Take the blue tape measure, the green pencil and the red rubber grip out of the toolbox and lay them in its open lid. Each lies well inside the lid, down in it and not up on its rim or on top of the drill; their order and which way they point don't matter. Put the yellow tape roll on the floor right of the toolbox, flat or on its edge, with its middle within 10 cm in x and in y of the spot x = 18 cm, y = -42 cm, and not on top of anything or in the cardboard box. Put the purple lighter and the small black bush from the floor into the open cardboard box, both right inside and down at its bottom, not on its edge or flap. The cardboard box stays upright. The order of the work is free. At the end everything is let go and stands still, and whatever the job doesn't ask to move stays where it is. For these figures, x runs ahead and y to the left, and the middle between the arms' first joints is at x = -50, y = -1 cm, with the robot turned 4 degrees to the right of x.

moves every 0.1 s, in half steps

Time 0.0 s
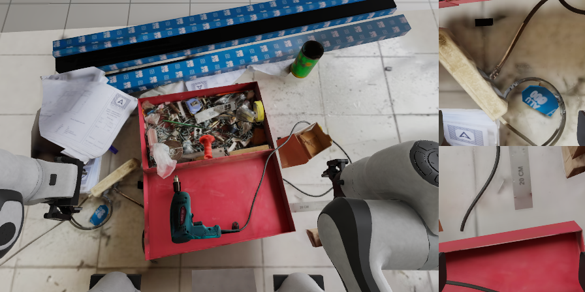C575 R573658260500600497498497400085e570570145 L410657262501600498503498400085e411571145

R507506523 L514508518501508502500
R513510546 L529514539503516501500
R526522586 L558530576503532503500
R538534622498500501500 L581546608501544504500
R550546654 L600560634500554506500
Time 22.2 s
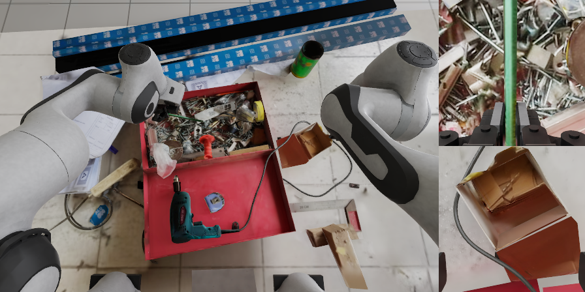C575 R589671315499600500498500400085e573566204 L452696334499600500476500403007e421581231

L510508492
L509504495
L510502497
L510502499
L508500499
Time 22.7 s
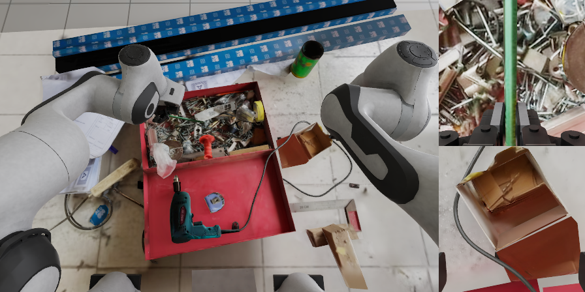C575 R589671315499600500498500400085e573566204 L453697333500600499477499403007e421581231

L506500500
L504500501
hold
hold
hold
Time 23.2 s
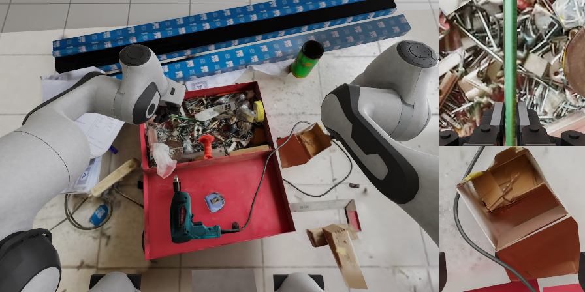C575 R589671315499600500498500400085e573566204 L454697333501600499477499403007e422581231

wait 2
L508488480
L521476460
L543474419501490502493
L561472383501480502493
L574476354501472502493
L579480336501470502493
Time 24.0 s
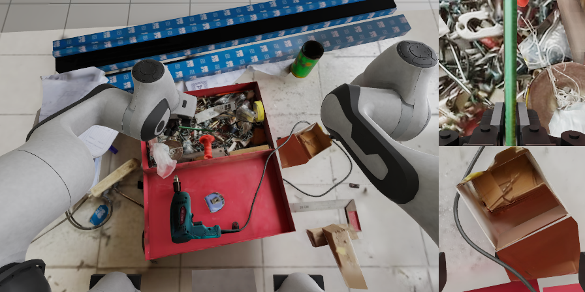C575 R589671315499600500498500400085e573566204 L464695319500600499486499401007e424576222

L575484330503468501493
L572488332502468499493
L567492337502468499493
L566494342502466499493
L557518364503470501493
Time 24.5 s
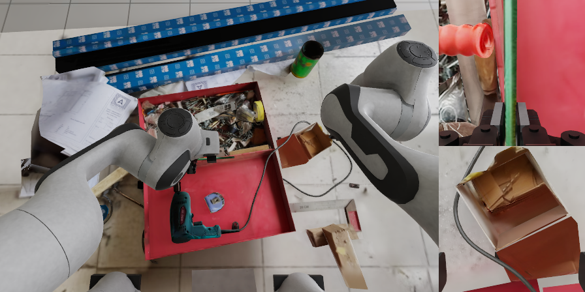C575 R589671315499600500498500400085e573566204 L480695289501600499506499400007e425569207

L548542383503474501493
L531572421503482501493
L516596453501490502493
L503598482
L501596502
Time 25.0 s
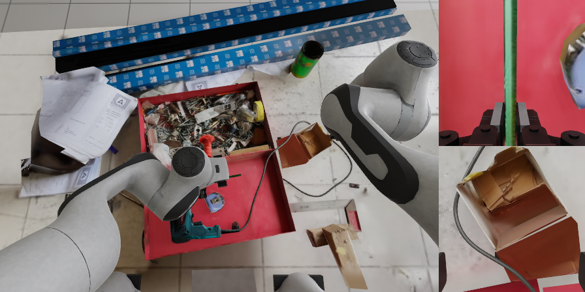C575 R589671315499600500498500400085e573566204 L486705274502600499516499401007e427568205

L502576512
L503556516
L503534516
L504518518
L504506520
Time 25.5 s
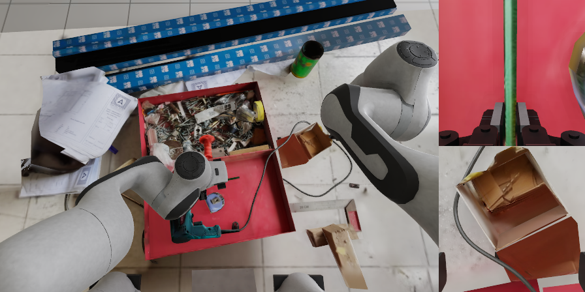C575 R589671315499600500498500400085e573566204 L485716273502600498517498401007e430572212

L506502519
L506502519503502503519
L506500517503502503519
L506500517503502503519
L505502515503502503509
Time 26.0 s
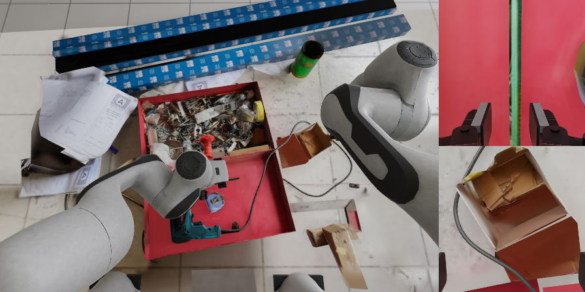C575 R589671315499600500498500400085e573566204 L486716274501600500517499401026e431572212

L503504510
L501506504
L500506500
hold
hold
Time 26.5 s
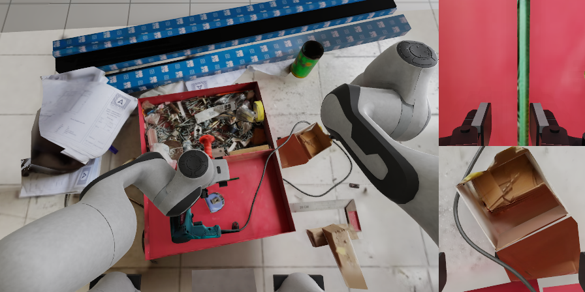C575 R589671315499600500498500400085e573566204 L486717275500600500516500401026e431573214

L499496498
L499496498
L497496499
L497496499
L497496499
L497496499
L497496499
L497468499
L497440499
L501394510
L504356520
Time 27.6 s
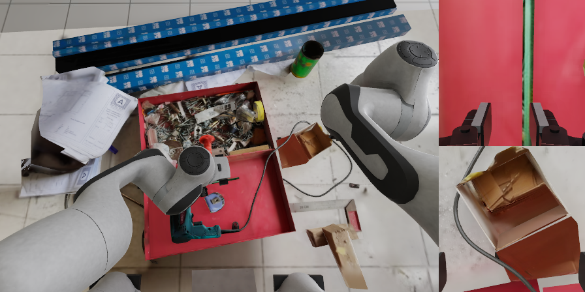C575 R589671315499600500498500400085e573566204 L485710277498600500517500401026e430571210

L507368527501476496505
L510398530500452494505
L508442531498430492508
L507476534496418493500
L507496542494412494509
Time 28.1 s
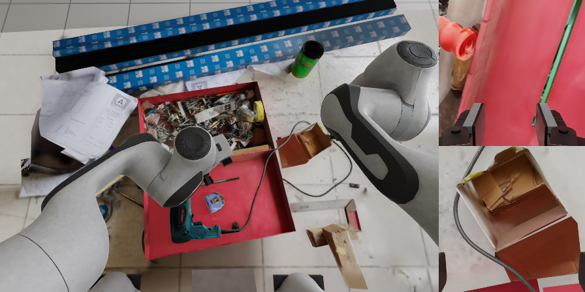C575 R589671315499600500498500400085e573566204 L486692283498600503544504410034e426567202

L512504549494410494505
L517510558494408494510
L520514561496408493505
L522520560496410493509
L523522558496410493505
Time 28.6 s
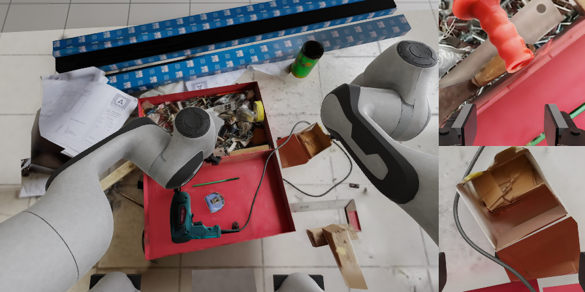C575 R589671315499600500498500400085e573566204 L486691294498600503589503455046e428570208

L523524551496410493509
L523524545496410493505
L524540547494426494506
L523556551494442494500
L521574539494464494500
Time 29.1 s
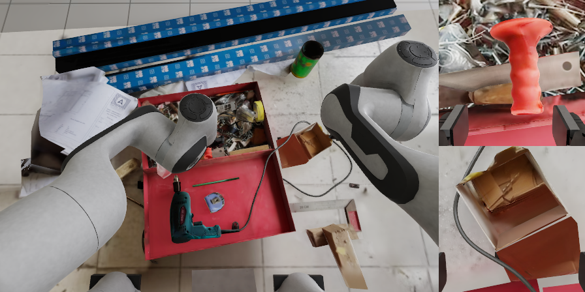C575 R589671315499600500498500400085e573566204 L487694302498600503600502500054e431573215

L521588527494480494500
L522570516496490493500
L521548508498496492500
L520522504498498492500
L518506505499498492500
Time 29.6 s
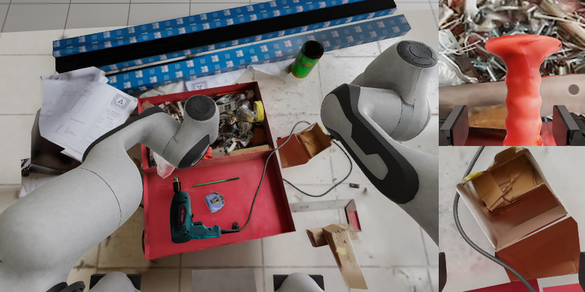C575 R589671315499600500498500400085e573566204 L488705305497600501600503507054e434578222

L516502503500498494500
L515502501500498494500
L512506498498498494500
L508506499
L504506501
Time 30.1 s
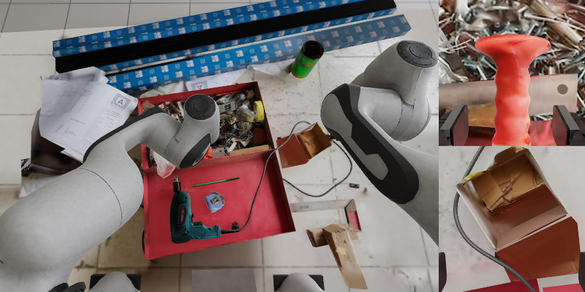C575 R589671315499600500498500400085e573566204 L490704305499600501600500509054e435578222

L501506502
L501506502
hold
hold
hold
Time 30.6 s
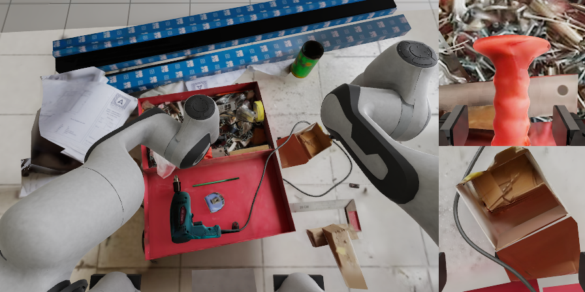C575 R589671315499600500498500400085e573566204 L490705305500600500600500509054e435579223

hold
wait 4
L497518499
L498536501
L498550501
L501558502
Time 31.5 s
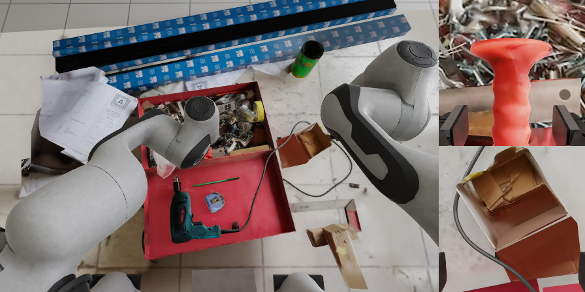C575 R589671315499600500498500400085e573566204 L490709306500600500600500508054e436580224

L501550502
L501538502
L501522504
L501512504
L501504504
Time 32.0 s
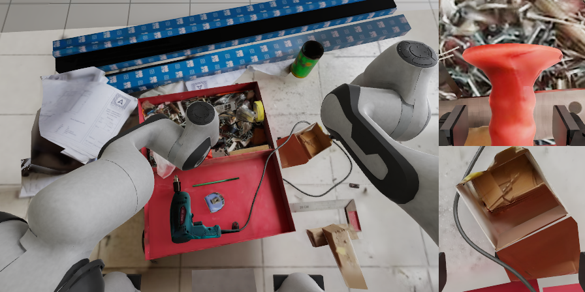C575 R589671315499600500498500400085e573566204 L490716306500600499600500509054e437583227

L503504501
hold
hold
L503500501502502499460
L501498502502502499460
L501498502502502499460
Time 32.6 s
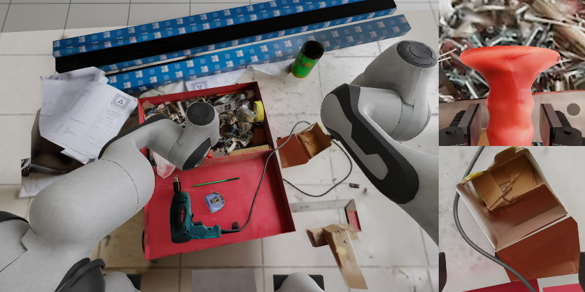C575 R589671315499600500498500400085e573566204 L490716306501600500600500508033e438583227

L500500500501502502461
L500500500501502502472
L500500500501500502472
L500474500501500502472
L500450500
L502410493
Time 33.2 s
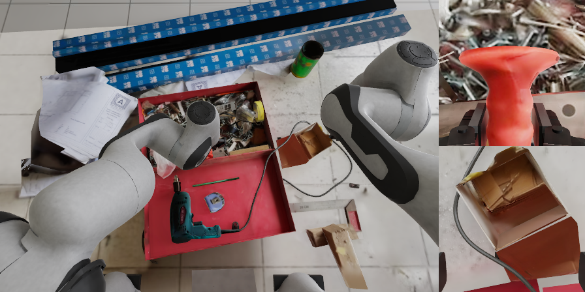C575 R589671315499600500498500400085e573566204 L491715307501600500600499508028e438583227

L503376482
L507370464
L512380448
L507420449
L500458456
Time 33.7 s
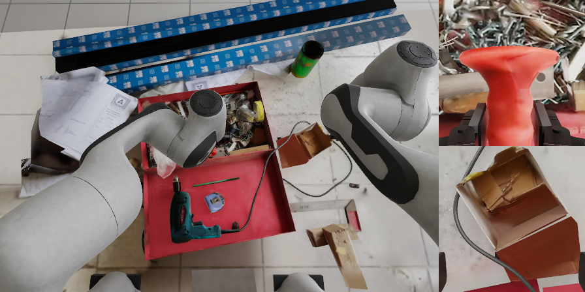C575 R589671315499600500498500400085e573566204 L495696304500600502600500505028e435576219

L491486465497494499490
L487498473496494499490
L487498479498494501490
L488494483498494501490
L491492486500494500490
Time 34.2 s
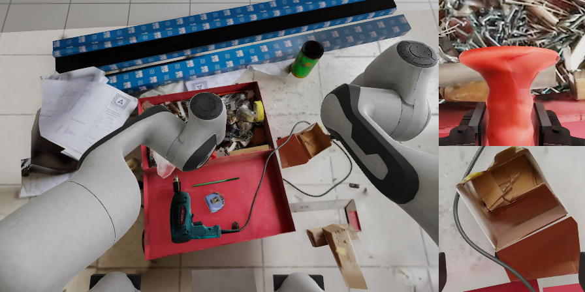C575 R589671315499600500498500400085e573566204 L494696302500600500600500506028e434575217

L492490488
L495490491
L496494495
hold
hold
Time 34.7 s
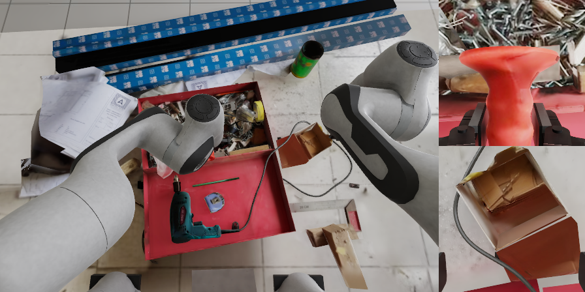C575 R589671315499600500498500400085e573566204 L493694300500600501600500508028e433574215

L503504503
L503504503
L504504505
L504504505
L504504505
L502504506
L502504506
L502504506
L515490482
L527474460
L551470416509500501490
L569468377518502503490
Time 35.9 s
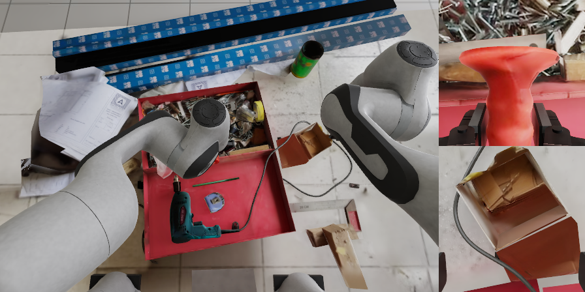C575 R589671315499600500498500400085e573566204 L499694296501600502600499509028e433573213

L578472344527502504490
L575478324531504505490
L565498332533504504490
L552518349533502504490
L529554394522502503490
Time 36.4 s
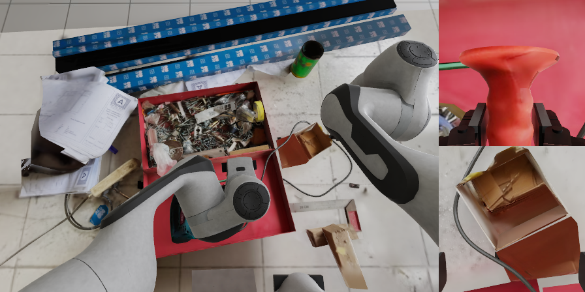C575 R589671315499600500498500400085e573566204 L515693269499598518600499508028e434569201

L514584432513502502490
L498594473507502502490
L492596501
L494576513
L496556514
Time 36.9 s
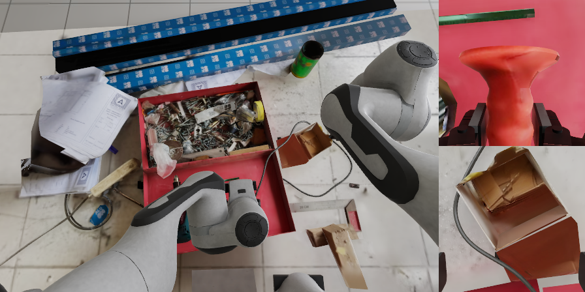C575 R589671315499600500498500400085e573566204 L517709259499598522600499508028e440572204

L500530513
L504510513
L506498513
L504498513
L504498513505502503522
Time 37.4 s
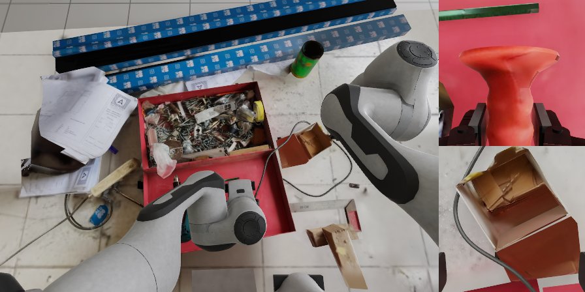C575 R589671315499600500498500400085e573566204 L516712259499598522600499508028e441573206

L502498514505502503522
L504498511503502501522
L502500506503502501516
hold
hold
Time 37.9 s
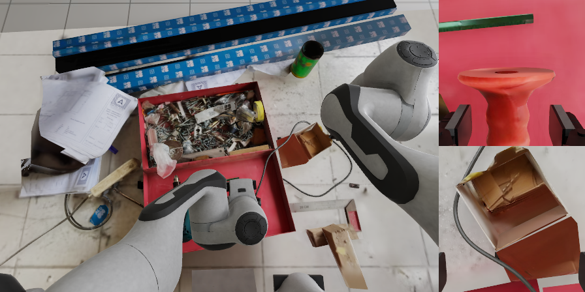C575 R589671315499600500498500400085e573566204 L517712260499597524600500507050e442573206

hold
hold
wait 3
R488504508501488502500 L498472501
R476506516501474502500 L498444501
R451514531501448502492 L491396499
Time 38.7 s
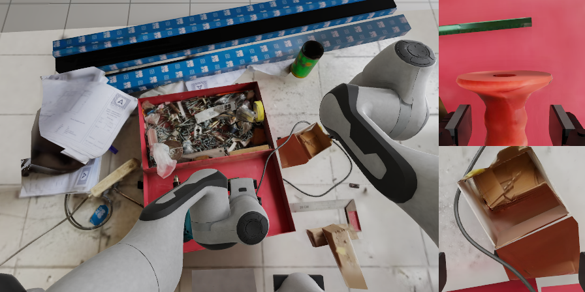C575 R587671316499600500504500400085e573567205 L517710261498597524600500507050e441573205

R430522544501430502492 L480354492
R415528555501416502487 L443334481496514501500
R407532564501408502495 L405332474494528502500
R405534569503404501490 L356368465493546504505
R407534570503402501494 L320408458491558505505
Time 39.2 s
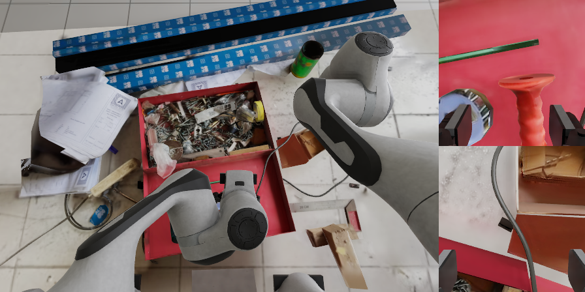C575 R572676324498600499553500415069e571570213 L509684262499597523600502494052e425565190

R410532571503402501489 L301444449489564506508
R413530570502402499494 L293464445489564506500
R413528570504402499489 L297472444490564503507
R413528570504400499494 L304470442490564501500
R416530565502400499489 L311468442490564501507
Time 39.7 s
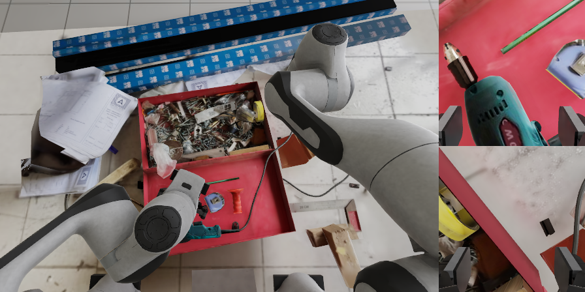C575 R556681335498600498590501456055e569575224 L477678258500598518591508459062e402563173

R419530562502400499495 L315468440491564499500
R428536557502412499491 L317468442493566498507
R435542553501424497500 L318470444495568497500
R452556541501448497500 L318472445496568499506
R466566530501468497500 L323472448497568499500
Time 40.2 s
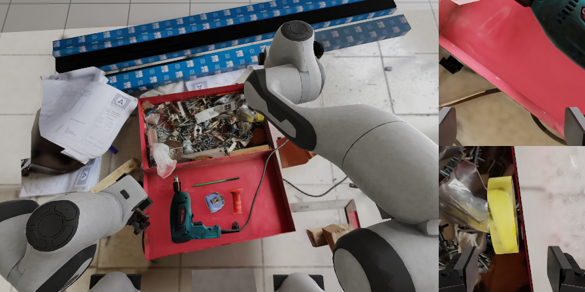C575 R542690344499600498600501506046e567584234 L439671251501600508565506424070e378577149

R481550519502482499500 L328474449497568499506
R488530516502488499500 L333476451499568498500
R494506513504492499500 L337478452499568498507
R495492512504492499500 L340480453497568499500e481618397
R495488510504492499500 L342478455497568499506e487606416
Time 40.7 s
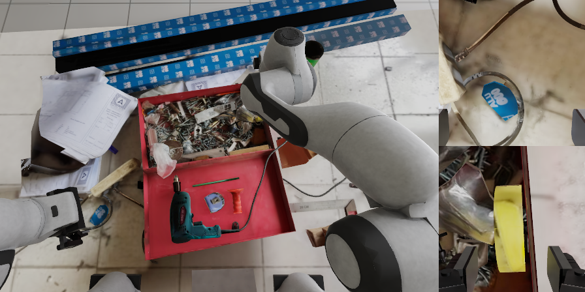C575 R541696346499600497600501509046e566587238 L404666245500600503531503405078e370595129

R496490506504492499500 L346474460497568499500
R495494504504494499500 L362474465497564497505
R496498499 L376476469497558499500
L408480475499548498500
L432484478499540498500
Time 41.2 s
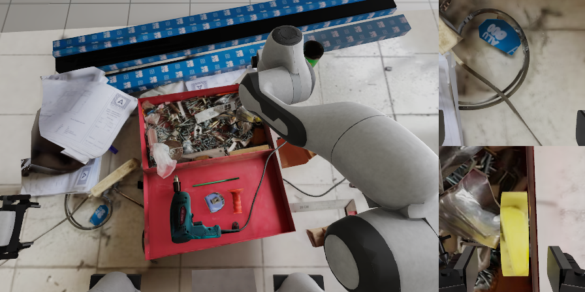C575 R540695347499600498599501512046e566587238 L378662240500600499499499400083e368605122

R505500496 L465492484501528497500
R505500496 L487496487501520497500
R505500496 L503500489503514497500
R504500494 L507500489503512497500
R503500495 L507500489503510497500
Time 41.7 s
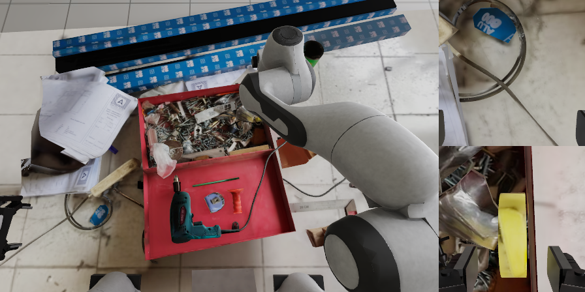C575 R540695347499600499599501512046e566587238 L374661240499600498493498400083e368606122

R501498496 L507500489503510497500
R501496496 L507500489503508497500
R501494496 L508502491503506497500
R501494497 L508502493
R501496497 L509504495
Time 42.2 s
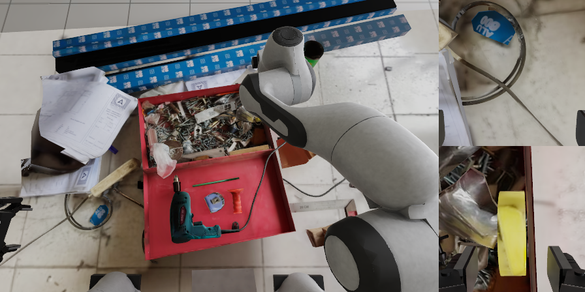C575 R540695347500600499599500512046e566587238 L374661239500600500488500401083e368608121

L507504496
L504502499
hold
hold
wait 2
R498530501500498500500
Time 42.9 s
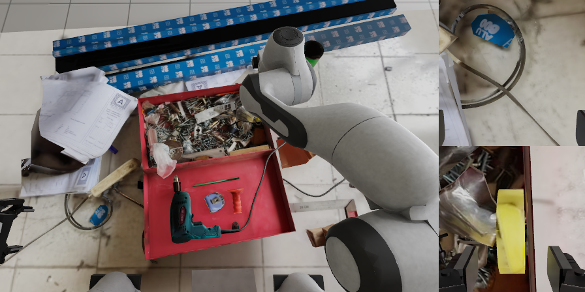C575 R541695346500600499599500512046e566587237 L375662238501600500488500401083e368609120

R497558499500496500500
R497564499
R497560503
R499546509
R498532513
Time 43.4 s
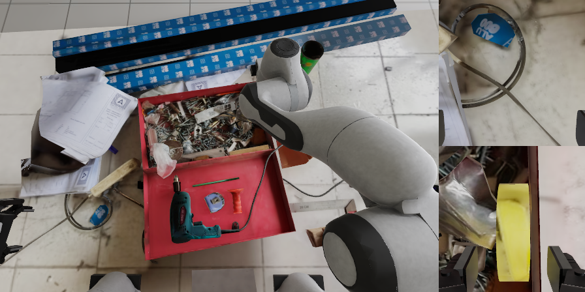C575 R540702345500600499599500514046e565588239 L375661238501600500488500401083e368609120

R498524513
R498520513
R498520513
R498520513
R498520513
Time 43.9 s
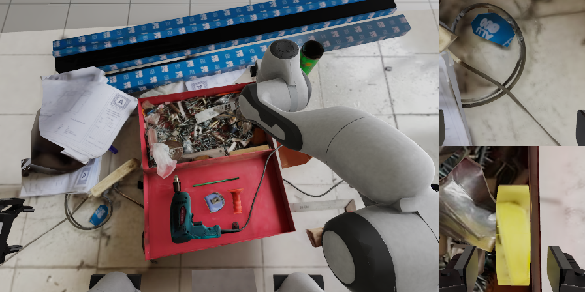C575 R540703345500600499599500514046e565589239 L375661238500600500488500401083e368609120

R498520513
R498516513500498500460
R497514511500500500460
R497508511500500500460
R497502511500500500471
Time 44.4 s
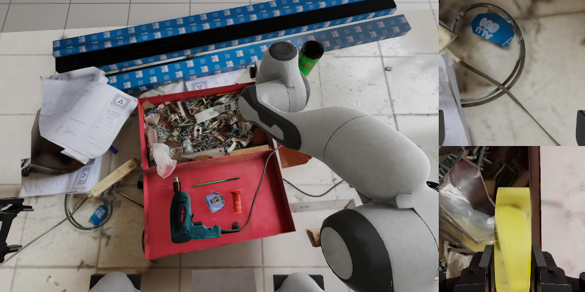C575 R540705345500600499599500514021e565590240 L374661239500600499489499401083e368608120

R497500509500500500479
R497502505498500501479
R499490503498500501479
R501480497
R501462496
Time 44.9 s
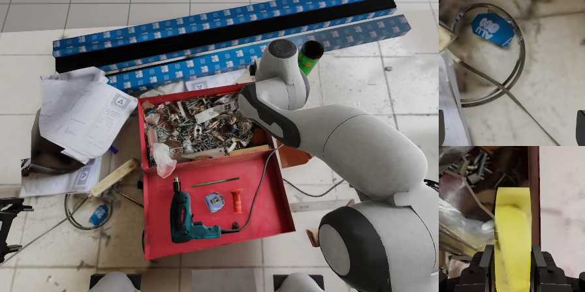C575 R540705347500600499599500514021e565591241 L374661239501600499489499401083e368608120

R500444494
R499422492
R500406487
R498402482
R499404477
